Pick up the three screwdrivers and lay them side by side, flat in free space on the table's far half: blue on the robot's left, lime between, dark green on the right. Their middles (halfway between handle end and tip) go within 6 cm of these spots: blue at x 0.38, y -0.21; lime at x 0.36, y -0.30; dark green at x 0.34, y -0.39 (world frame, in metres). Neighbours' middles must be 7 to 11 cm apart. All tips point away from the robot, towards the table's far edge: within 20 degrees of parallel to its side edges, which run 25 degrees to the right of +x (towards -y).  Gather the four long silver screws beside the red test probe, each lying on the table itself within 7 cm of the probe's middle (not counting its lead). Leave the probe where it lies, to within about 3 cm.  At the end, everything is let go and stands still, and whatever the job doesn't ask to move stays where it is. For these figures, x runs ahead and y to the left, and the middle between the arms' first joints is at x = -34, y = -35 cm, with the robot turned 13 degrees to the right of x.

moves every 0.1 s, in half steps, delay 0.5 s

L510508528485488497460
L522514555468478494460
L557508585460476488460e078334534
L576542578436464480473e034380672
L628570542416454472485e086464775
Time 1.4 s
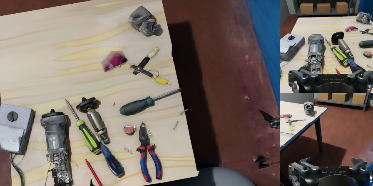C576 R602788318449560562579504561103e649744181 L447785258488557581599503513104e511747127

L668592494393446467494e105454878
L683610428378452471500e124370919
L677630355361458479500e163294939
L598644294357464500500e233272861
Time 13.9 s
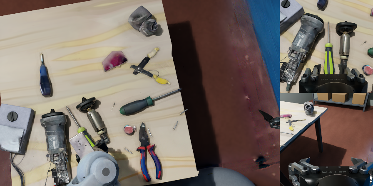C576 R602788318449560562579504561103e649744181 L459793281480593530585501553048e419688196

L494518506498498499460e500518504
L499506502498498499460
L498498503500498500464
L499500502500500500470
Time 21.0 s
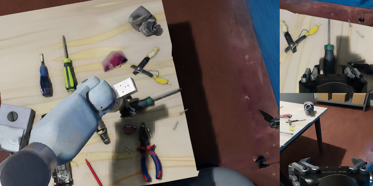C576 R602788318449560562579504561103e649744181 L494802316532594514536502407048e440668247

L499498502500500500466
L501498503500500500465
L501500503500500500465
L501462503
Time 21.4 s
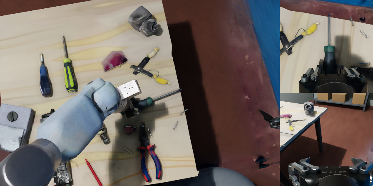C576 R602788318449560562579504561103e649744181 L496808317532594514536501407036e440675250

L500426500
L501394506
L501386506e487450451
L501428506e488474466
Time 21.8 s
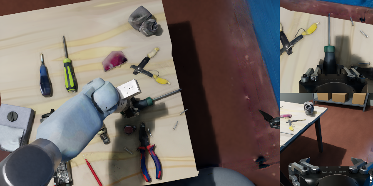C576 R602788318449560562579504561103e649744181 L496808317532594513536501407036e439674249

L501474506
L500502496
hold
hold
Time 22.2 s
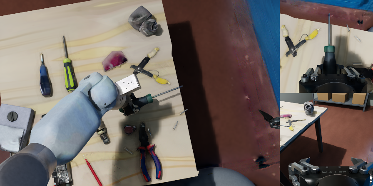C576 R602788318449560562579504561103e649744181 L496794316532594512536500407036e439667245

hold
L477488516500480500490
L458476535500460500490
L444474554503446499490
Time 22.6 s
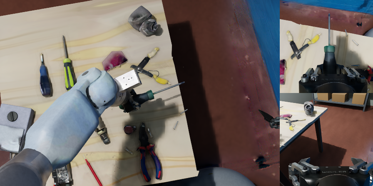C576 R602788318449560562579504561103e649744181 L496788317532594513535501406036e437664241

L438482562503438499490
L432492561500434500490e498502499
L433498559500436500490e506500509
L428498560501436503490
L430498560502436501490
L435500560500436500490
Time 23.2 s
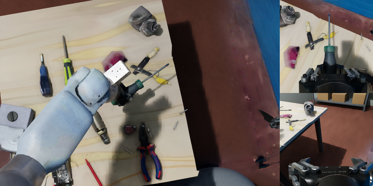C576 R602788318449560562579504561103e649744181 L487784324526594523563501422036e435665238

L434502562500436500490e528494542
L435536560502440501490e537506557
L431568555501442503490
L455598528499464502490
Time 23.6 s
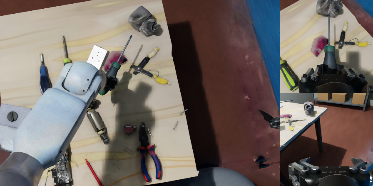C576 R602788318449560562579504561103e649744181 L472784336512594532592501461036e435667240

L481606511499486502490
L496584500
L498558499
L498524503502500501516
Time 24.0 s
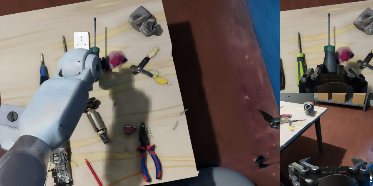C576 R602788318449560562579504561103e649744181 L460788348497594535600501506036e439670248

L499508502500500500516
L501500503501500498514
L501500503501500498505e508490505
Le508490505
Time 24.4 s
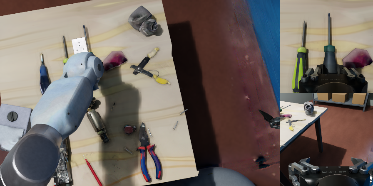C576 R602788318449560562579504561103e649744181 L456806350493594534598501518036e442680255

hold
hold
hold
hold
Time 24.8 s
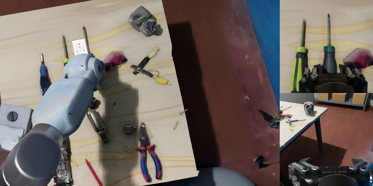C576 R602788318449560562579504561103e649744181 L456808350493594534598501518051e443682256

L504460498
L508422495499502502500
L529392481499508502463
L553384465498514499463
L585430438495522497474
L606474421494526498491
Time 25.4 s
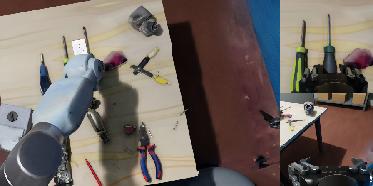C576 R602788318449560562579504561103e649744181 L456807350493594534598501518051e443679255

L619508405490530501500
L617510407491530499500
L619512408493530500500e506490502
L616512409492530502500
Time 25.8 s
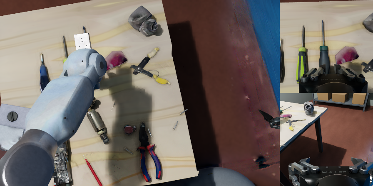C576 R602788318449560562579504561103e649744181 L463788345495594533599501512019e442667250

L620512406490530501500
L617510407493530500500
L615516407493530500500
L613524406492530502500
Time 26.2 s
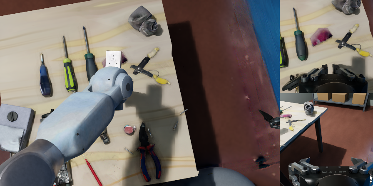C576 R602788318449560562579504561103e649744181 L485788328501596528600501493014e443662247

L594536420492524502500
L580544432492520502500
L541528462494510501500e510536528
L515510484e493524507
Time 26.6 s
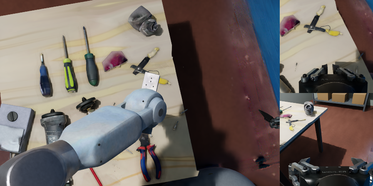C576 R602788318449560562579504561103e649744181 L508790310505597523596501472014e447660251

hold
hold
hold
L507526507500504500500
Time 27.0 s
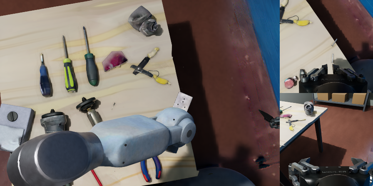C576 R602788318449560562579504561103e649744181 L524796296506598517591502458014e455663260

L512550515
L510558511
L505554508500500500500e497560519
L502540504e489552510
L503530499
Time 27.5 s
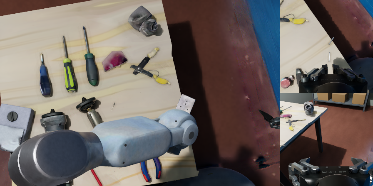C576 R602788318449560562579504561103e649744181 L526798296507598517590501457014e454666261

L502514501
L500508500
L500504500500500500486
L500504500500500500487e496510500
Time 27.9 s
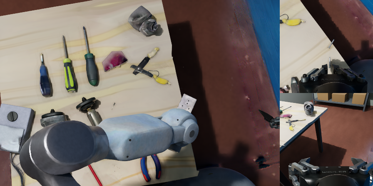C576 R602788318449560562579504561103e649744181 L527808299507598517589502455014e456674266

L500502500500500500494e494508498
L499502497
hold
hold
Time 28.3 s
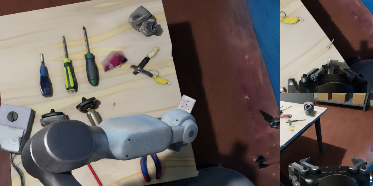C576 R602788318449560562579504561103e649744181 L528810299507598517590501456011e455678266

L499480497
L499460497
L502438504
L501430506
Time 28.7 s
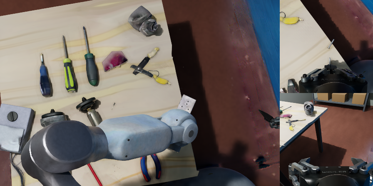C576 R602788318449560562579504561103e649744181 L528810299507598517590501456003e455679266

L501454506
L500482504
hold
hold
hold
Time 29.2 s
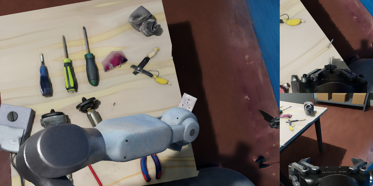C576 R602788318449560562579504561103e649744181 L528803298507598516590501456003e454674264

hold
L463490483500484500499
L426484467500468500499
L394490450500456500499
L382496440500450500499
L374500433497446501499e405528379
L374500433497446501499e408542362
